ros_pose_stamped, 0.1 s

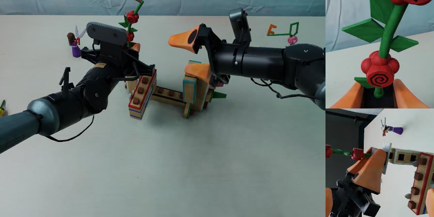R 369 -69 245, 42 82 -39, -1 -43 -90, 97. L 432 55 199, 88 -30 -38, -32 -95 0, 31. Camera -11 -3 706, 48 -3 -88, -2 -100 2
right_pose: {position: {x: 0.3691, y: -0.0690, z: 0.2454}, orientation: {x: -0.825, y: 0.119, z: -0.179, w: 0.522}}
right_gripper: {position: 0.0972}
left_pose: {position: {x: 0.4324, y: 0.0551, z: 0.1992}, orientation: {x: 0.819, y: -0.133, z: 0.550, w: 0.092}}
left_gripper: {position: 0.0309}

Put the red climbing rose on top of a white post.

right_pose: {position: {x: 0.3694, y: -0.0690, z: 0.2457}, orientation: {x: -0.825, y: 0.119, z: -0.180, w: 0.522}}
right_gripper: {position: 0.0975}
left_pose: {position: {x: 0.4367, y: 0.0562, z: 0.2080}, orientation: {x: 0.808, y: -0.128, z: 0.569, w: 0.085}}
left_gripper: {position: 0.0000}
